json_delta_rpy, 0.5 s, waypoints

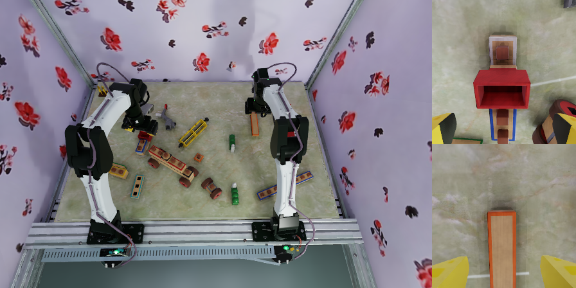R 511 -262 68, 24 -3 -97, -2 -100 2, 57. L 393 237 92, -1 2 -100, -22 -98 -1, 78. Camera -121 -44 912, 48 -3 -88, -2 -100 2

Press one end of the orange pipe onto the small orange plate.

{"right": {"position": {"x": 3.7, "y": 1.2, "z": -22.1}, "rotation": {"roll": 0.6, "pitch": -0.2, "yaw": 0.0}, "grip": 0.62}, "left": {"position": {"x": 0.0, "y": -0.1, "z": -0.1}}}
